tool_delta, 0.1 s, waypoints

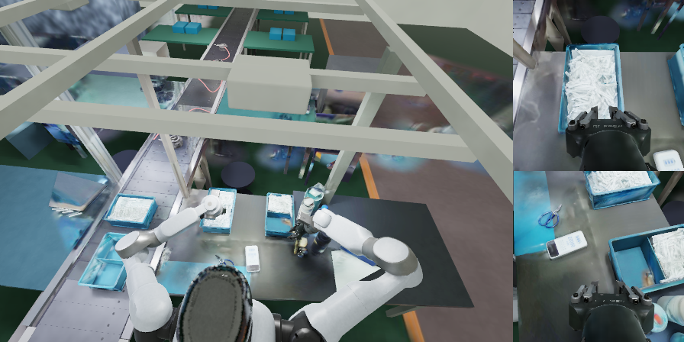R 214 1134 527, -38 90 20, 34 -6 94, 36. L -175 1122 652, 1 90 43, 100 2 -7, 23. Camera 1298, 2 76 65, 100 -3 0

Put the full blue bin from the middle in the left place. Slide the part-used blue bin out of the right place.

R522540528515489478499 L519551543500498499501
